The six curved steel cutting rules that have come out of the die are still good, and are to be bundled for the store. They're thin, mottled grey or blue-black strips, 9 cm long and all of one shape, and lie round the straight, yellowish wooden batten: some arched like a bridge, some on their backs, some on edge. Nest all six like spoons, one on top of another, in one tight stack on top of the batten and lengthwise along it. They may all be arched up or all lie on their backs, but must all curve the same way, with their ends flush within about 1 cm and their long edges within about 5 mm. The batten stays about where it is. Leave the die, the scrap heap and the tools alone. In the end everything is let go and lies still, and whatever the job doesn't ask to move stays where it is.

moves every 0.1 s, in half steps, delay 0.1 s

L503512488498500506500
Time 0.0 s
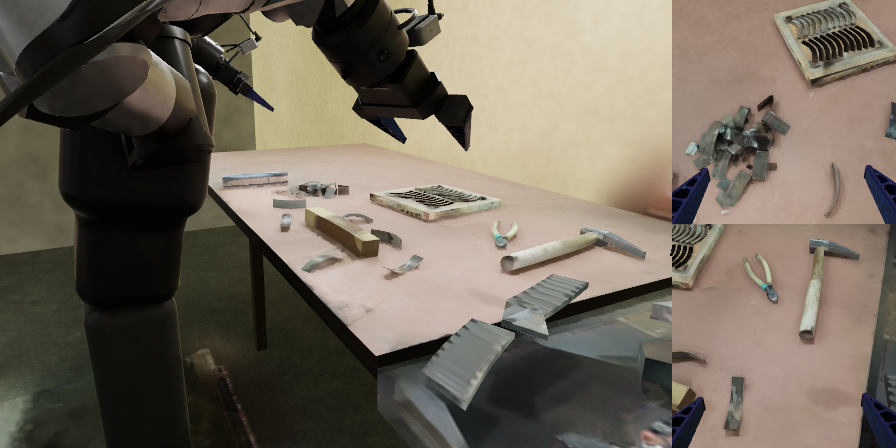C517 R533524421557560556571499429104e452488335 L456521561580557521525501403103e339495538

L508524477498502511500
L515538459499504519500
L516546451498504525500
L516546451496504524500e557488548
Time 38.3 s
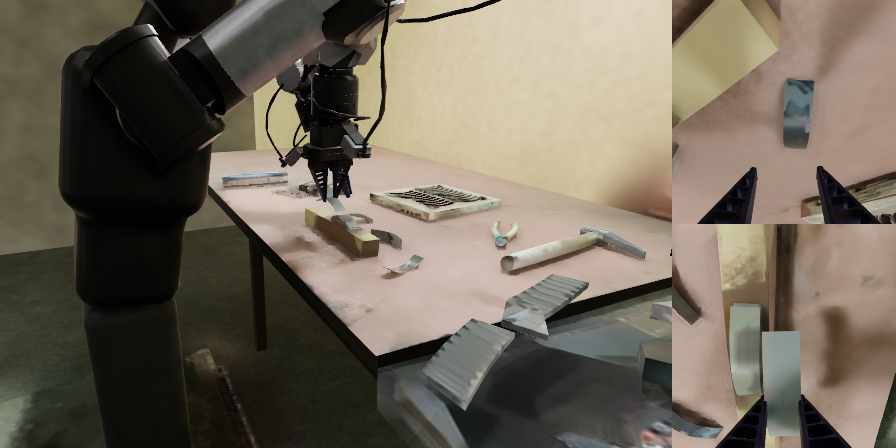C517 R494561482500600502412501452022e502473414 L505568518532594490512506599041e422481550

L498508503507504493500
L497506501505504496500
L501504503504502493500
Re506510499
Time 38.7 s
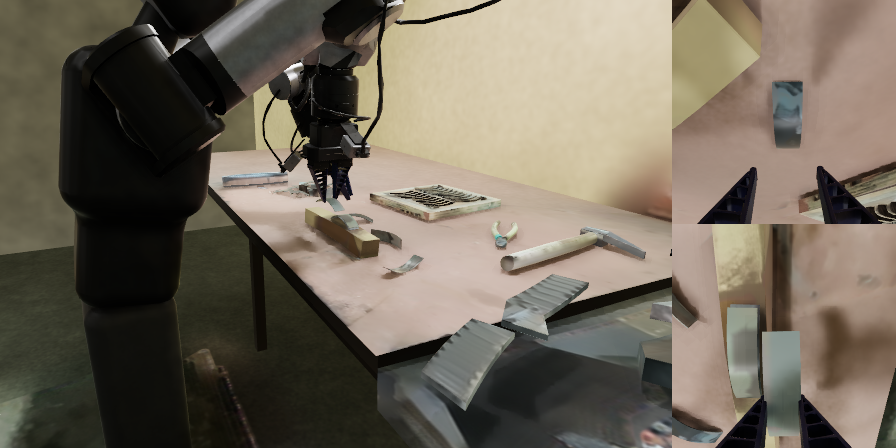C517 R494562482500600500412500452022e502473415 L505569519537593494515501599041e421481550

Re506510499 L496502499
hold
hold
hold
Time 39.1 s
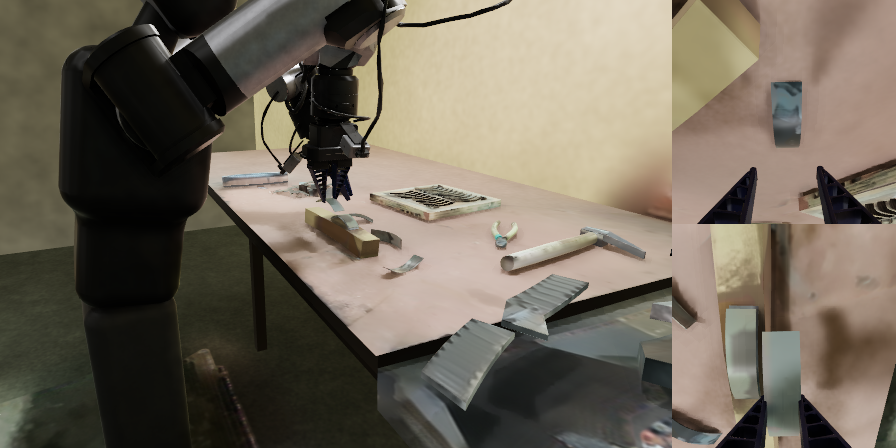C517 R494562481500600500412500452022e503474415 L505569519538592494515500599041e421481551

R508502503500502500490 L502508501
R514504504 L504512501
R524510507500504500490 L506522499
R531516508 L510530499
R529520507500504500490 L511536498
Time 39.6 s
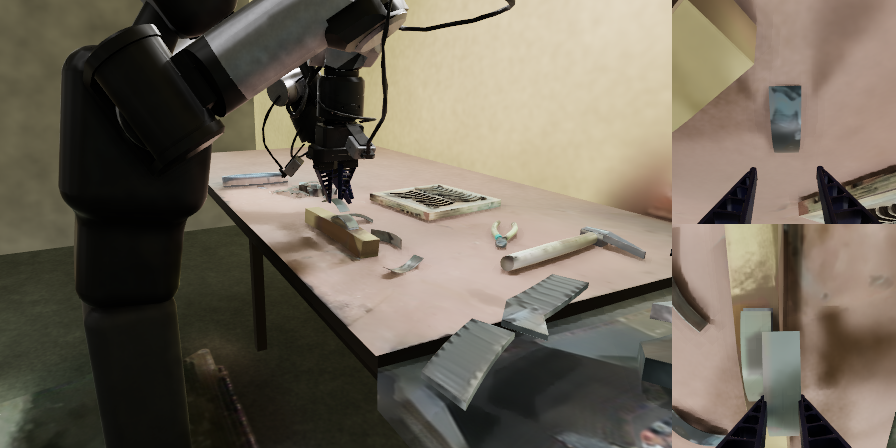C517 R498562483500600501411500454022e503475416 L506572519538592494515500599041e422482550

R524524507500506500490 L513536499
R514524504 L511530498
R506524502 L508524498
R500516500 L506516499
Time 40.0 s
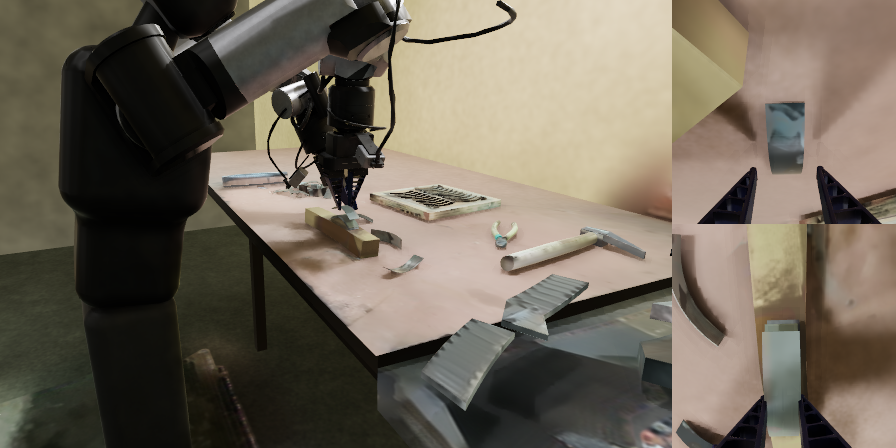C517 R502567484500600501410500457022e505478417 L508578519538592494515500599041e426484550

R498512499 L503512499
R497506501500498500514 L503506499501500503460
R498504499500500500513e506512502 L500504500501500503460
R500504500500500500510e504510501 L500502500500500500473
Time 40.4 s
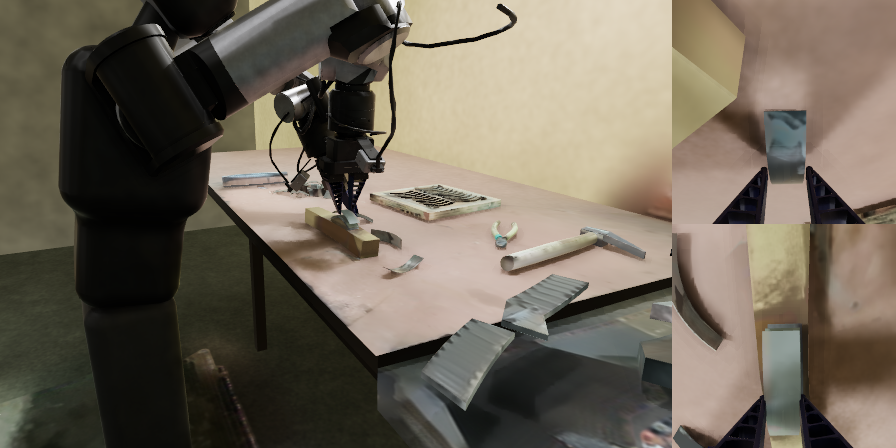C517 R502568484500600501410500457028e505478417 L509580519537593494515500599025e427485549

L501502498500500500479
L501502498500500500479
L500502500500500500479
R500492500 L498492499
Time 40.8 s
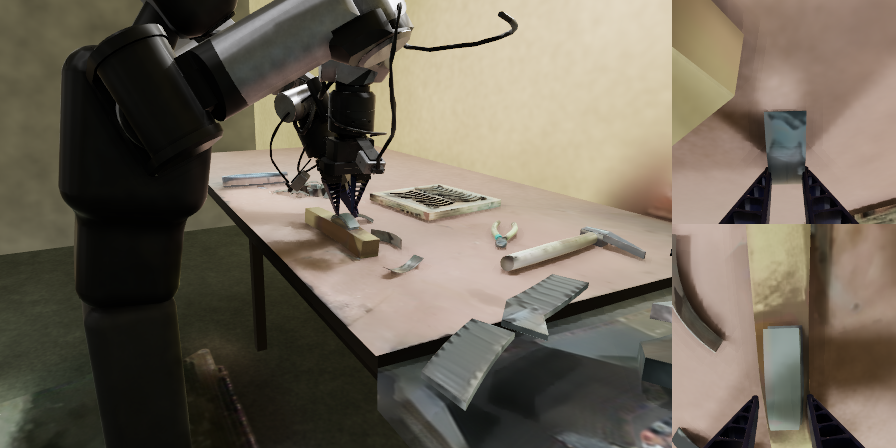C517 R502569484500600501410500457033e506479417 L509580519537593494515500599022e427485549

R501482498 L499482497
R513478492 L502468489500508500490
R524478485500504500500 L502462482500516500490
R536492478500506500500 L503464473499524497490
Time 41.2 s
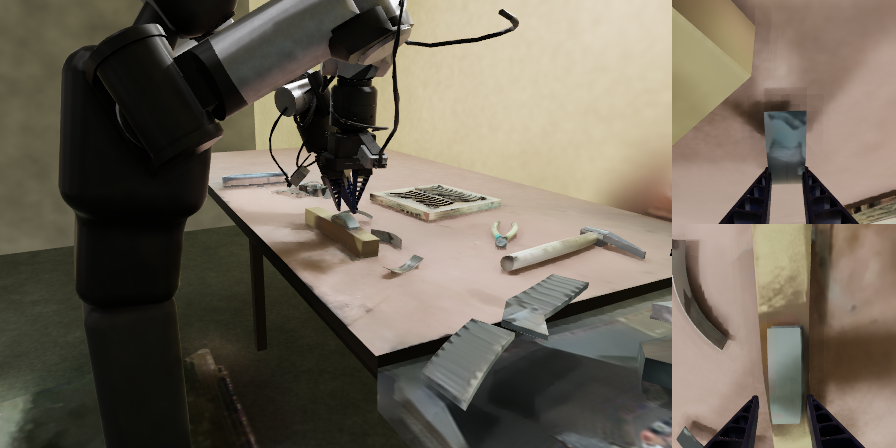C517 R503566483500600501410500457034e506479415 L508576517536593493520500598022e427484549

R542504473500506500500 L504470464499532497490
R542512470498506499500 L503474459500536500490
R539510473 L503476459500536500490
R535510476498504499500 L502478458498536499490
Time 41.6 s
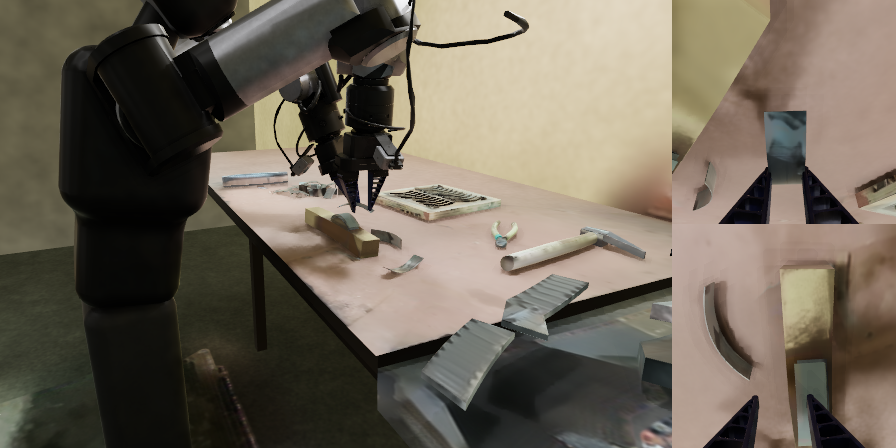C517 R511566478500600501408500460034e507479411 L509570509533593484543500590022e427484549

R533510476500506500500 L501480460498534499490
R529508478499504502500 L502482461500532500490
R527508482500504500500 L503482463500530500490
R523506484 L502482468500526500490
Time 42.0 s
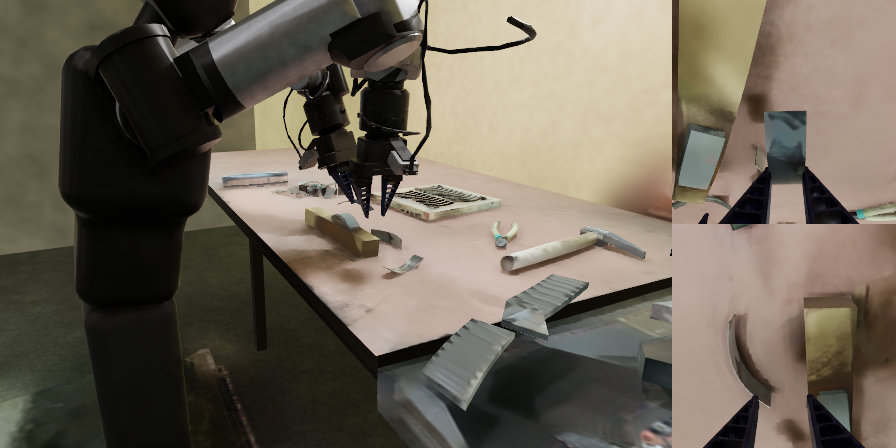C517 R517567474500600501407500462034e508481407 L508567501528593476565500576022e429486548

R521506483498504499500 L503484471500524500490
R520506484 L502486472498524499490
R519506486e507514490 L502488475498520499490
R515506488e507514490 L503490478500518500490
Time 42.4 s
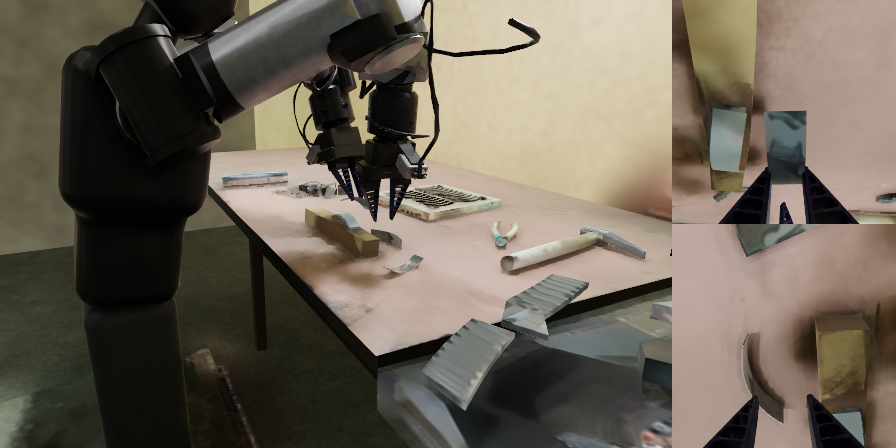C517 R521569471500600500407500464034e509482405 L508563494523593470579500561022e433488546

R510504492 L502490479500516500490
R509500494500502500500 L502494489500508500490
R508500496 L501494491500506500490
R505500496 L499494490500508500490
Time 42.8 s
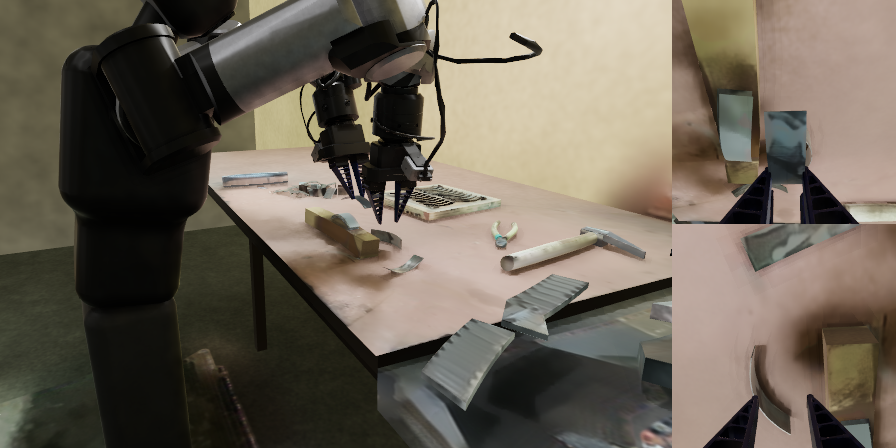C517 R523569470500600500406500465034e509483404 L509562492521593469583500555022e435488545

R503502495 L501494488500508500490
R503502495 L502496489499508502490
R502500497 L501496488499508502490
L502496494500506500490
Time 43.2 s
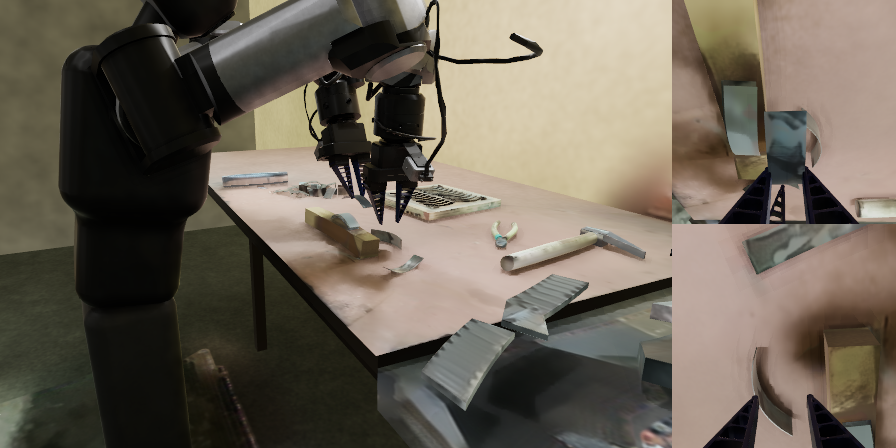C517 R523569470500600500406500465034e509483404 L508561489518593468587500550022e436489544

L501496496
L501496496500504500490
L501498496
hold
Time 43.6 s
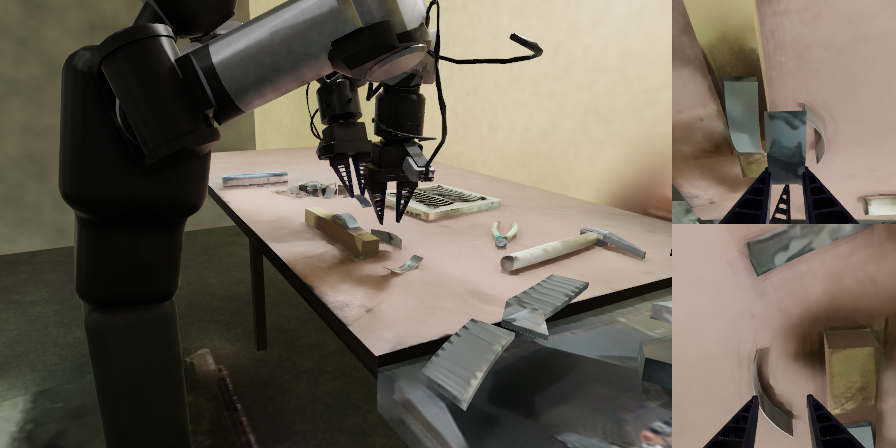C517 R523569469500600500406500465034e510483404 L509561489517593467588500547022e437489543

hold
hold
L494500494
L488502489
L479506484
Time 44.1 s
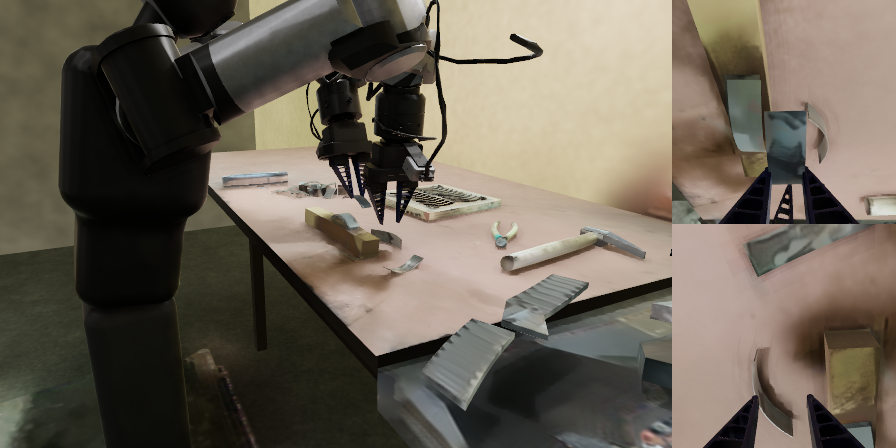C517 R523569469500600500406500465034e510483404 L507561487517593467588501547022e436489543

L476510482499502497490
L476516482
L478522486
L486524493
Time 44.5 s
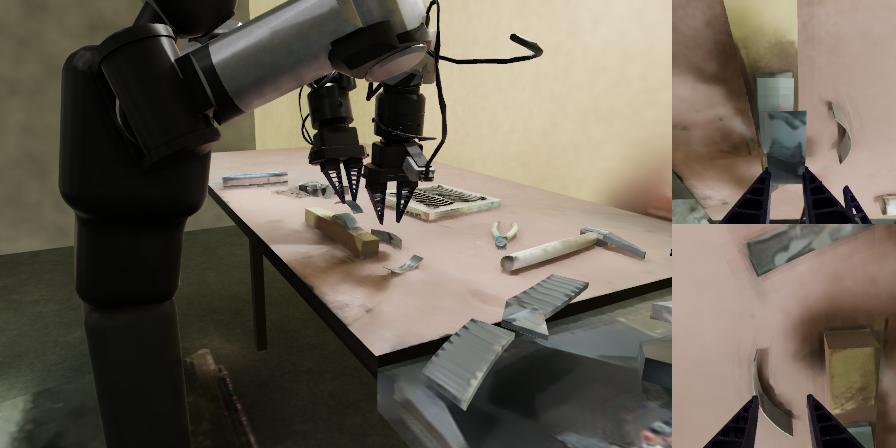C517 R523569469500600500406500465034e510483404 L503563484518592466589500546022e435488545

L494522498
R497500508501500503509 L499514502
R496500514502500504509 L499510502
R488502528506500509505 L500506500500502500514
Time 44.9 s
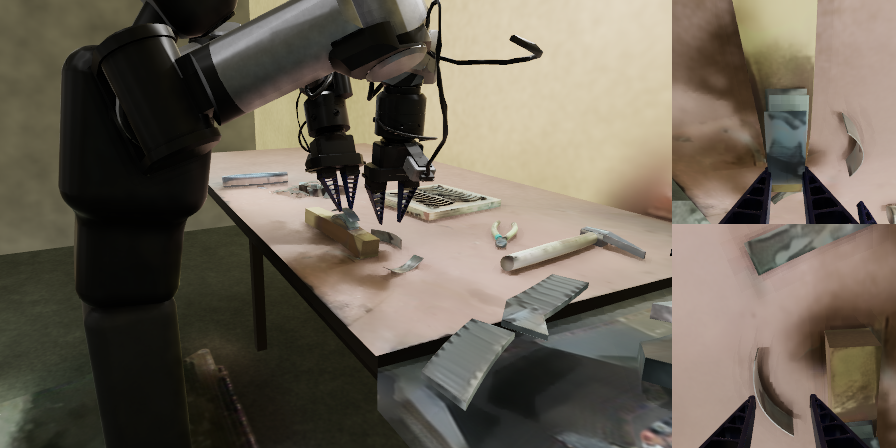C517 R523569470499600500406499465040e510484405 L502567483518592466589500546022e435489545

R485500538507498512500 L500504500500502500513
R484500542508498513500 L501492503500500500510
R485500541508500513500 L501482503
R486502536508500510500 L506472513505498496500
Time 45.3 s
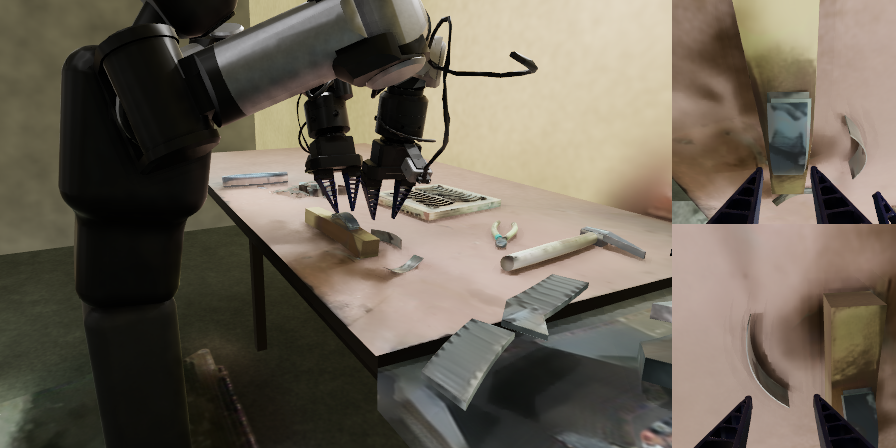C517 R520569477491599505407494464042e510486408 L502567483517593466589500545033e435489545

R487502534506498509500 L511468524509498494500
R489500531506498509500 L511474534511498491500
R489500527504500508500 L514484540512496489500
R489502524504500508500 L512490539512496489508
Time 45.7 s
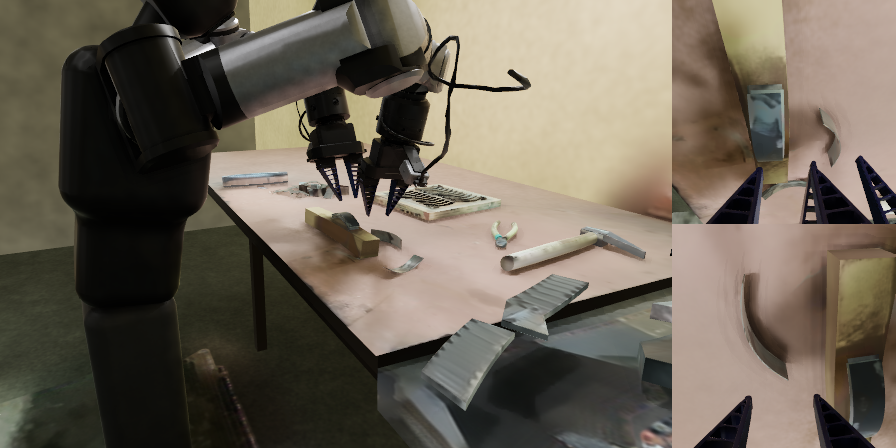C517 R518569484485598510408489462042e511489412 L504561490523594473588492547033e432485545

R489502524504500508500 L510492535511496491508
R491502521503500507500 L509492530510496492505
R492500519504498505500 L510492528510498492500
R492500516 L509492526509498494500
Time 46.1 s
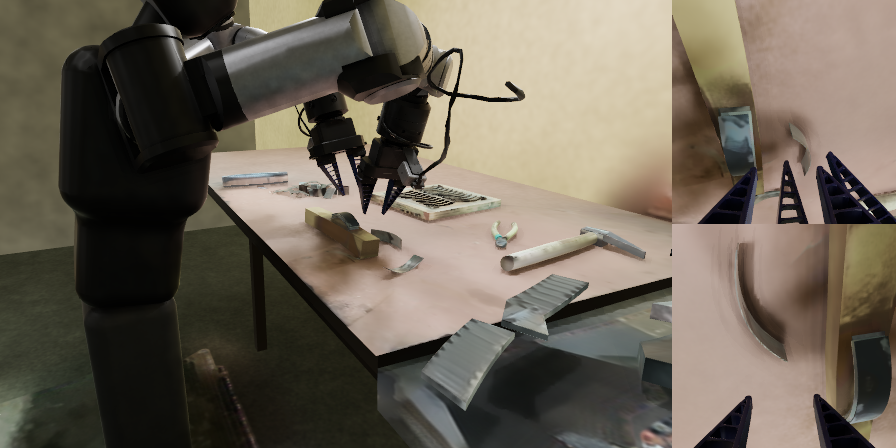C517 R516569488481597512409487461042e511491415 L506560495528594480586484548041e430483546

R493500514502500504500 L506494523506498494500
R495500511 L503498514505498496500
R497502505 L504498512504498498500
R495502504 L504496512505500496500
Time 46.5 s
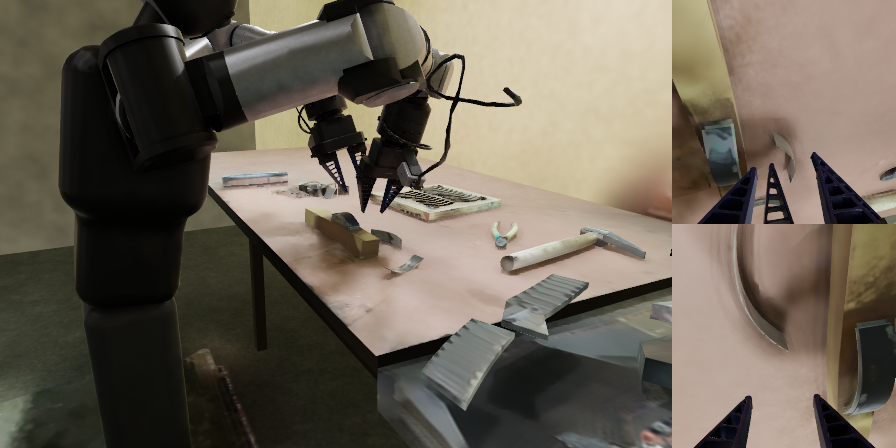C517 R516569490479597513409486461042e511492416 L507559499532594485585479548041e429482547

R494500506 L504496512
R497500505 L502496511502498497500
R497500505 L504496512504498498500
R498500503 L503498509
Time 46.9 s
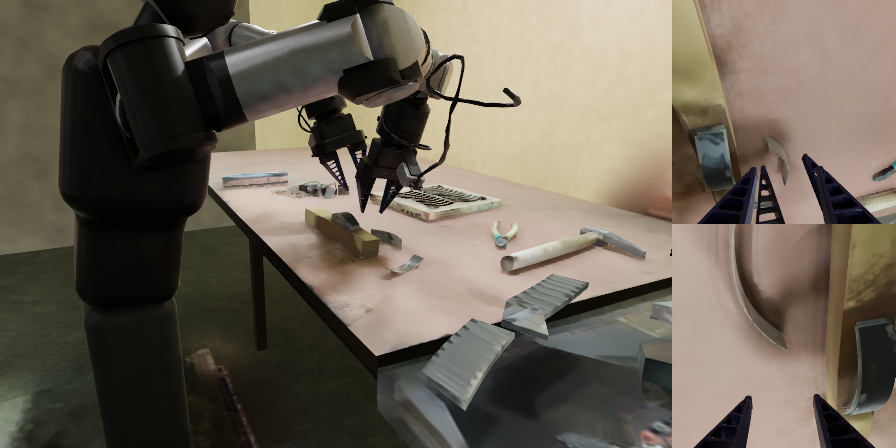C517 R516570490479597513409485461042e511492416 L508558501533593487584477548041e428481547

R498500503 L502498508502500497500
L502500508
L501500506
hold
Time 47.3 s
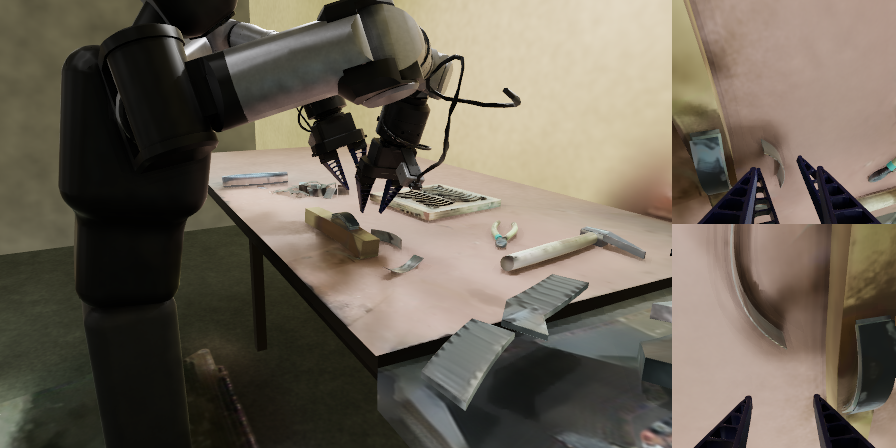C517 R515570490479597513409485461042e511492417 L508558502535593488584475548041e427481547

hold
hold
R501500498500496500490
R502500497499490497490
R503502492497482493494
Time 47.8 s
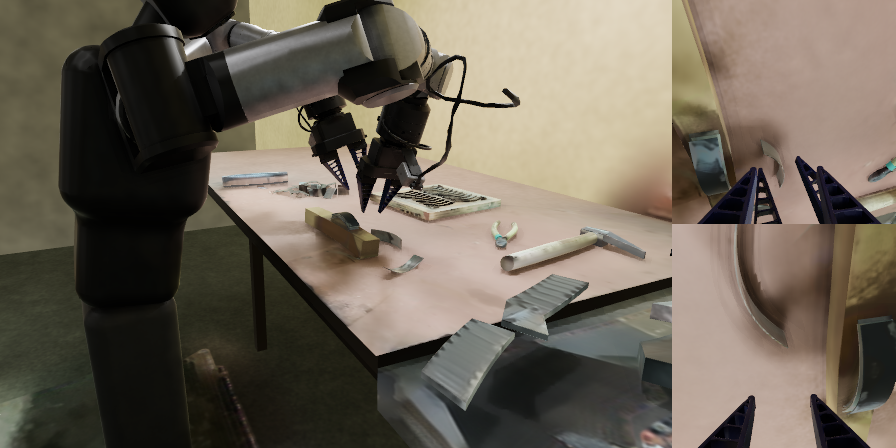C517 R515570490479597513410486459036e511492417 L508558503535593488584475548041e427481547

R507502490498472489500
R509500489497468486500
R511500488497468486500
R511500488496466488500
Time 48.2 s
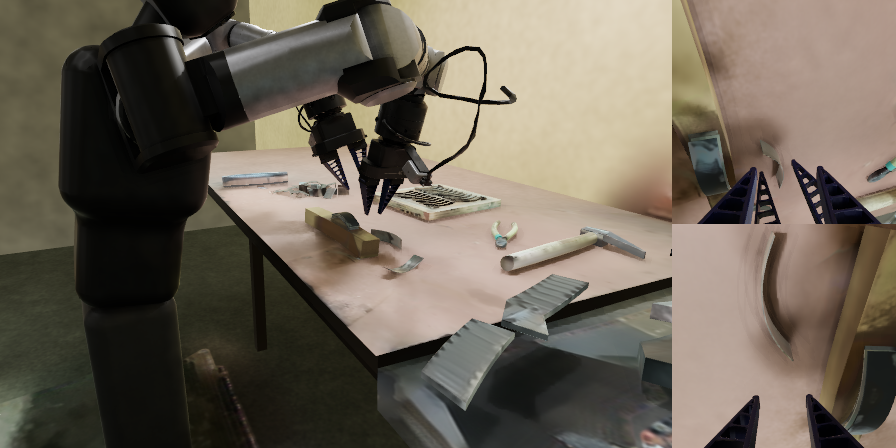C517 R517570488485599507421492440032e510492419 L508558503535593488584475548041e427481547

R511500488496466488500
R509500489497466486500
R509500487496466485500
R508508488496468488500
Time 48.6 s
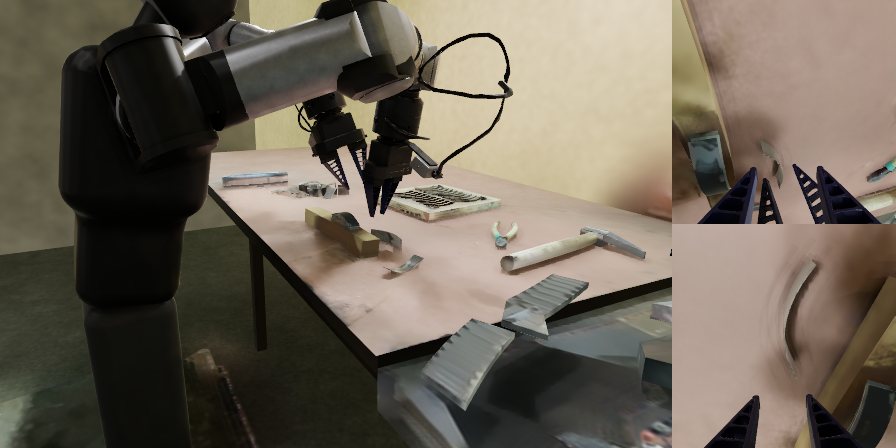C517 R519570486492600503435497424032e509491420 L508558503535593488584475548041e427481547

R508514488498472489500
R507526490498482492500
R506536492498488496500
R504540493497494498500
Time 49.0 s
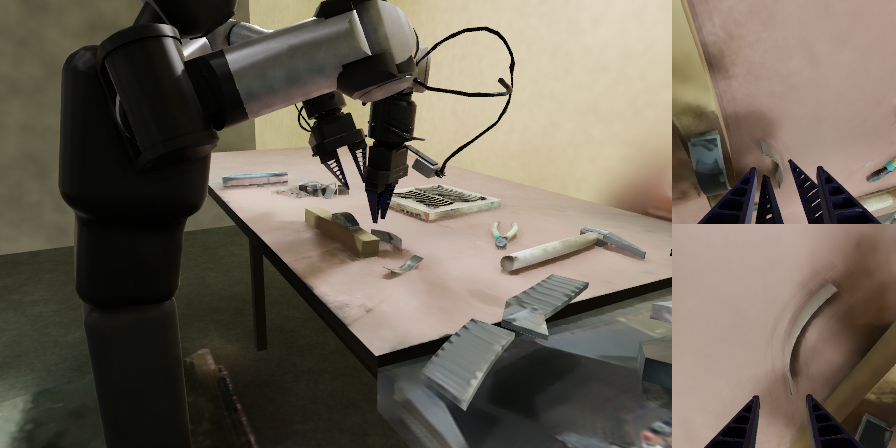C517 R520575485499600501450500413032e509491421 L508558503535593488584475548041e427481547

R499538497
R499526497
R502516497
R504508498500500500468 L498496499501504498500
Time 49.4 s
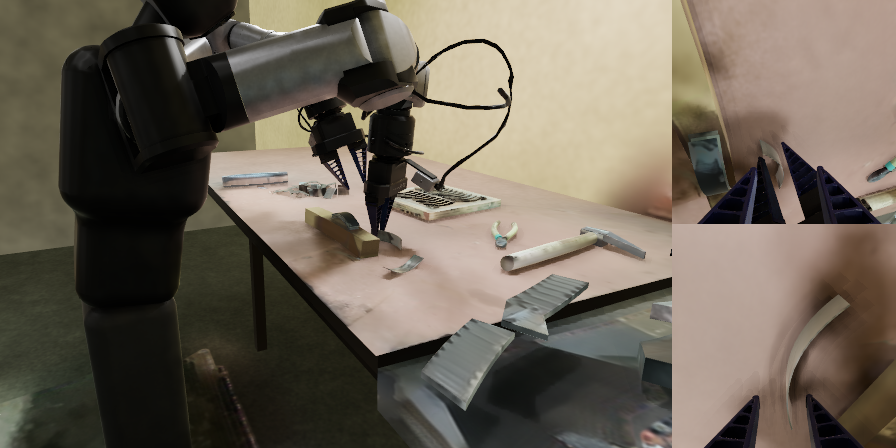C517 R520580485499600500450500413032e510494421 L508558503535593488584475548041e427481547

R502504497500500500468 L498494499501510496500
R502502497498500499483 L496490495497522493500
R504500498 L493488496497530491500
R503490495501498498500 L493486496497532491500
